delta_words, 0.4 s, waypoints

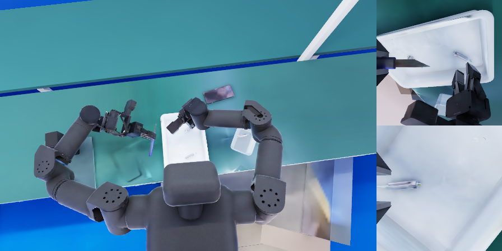R -5 1226 401, 1 100 0, -68 0 74, 34. L -183 1108 298, 73 67 -14, 67 -74 -7, 15. Camera 1298, -1 95 30, 100 1 0

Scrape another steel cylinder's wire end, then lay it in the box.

R left 1 down 9 near 1 ccw 1 open 1 L right 0 close 15
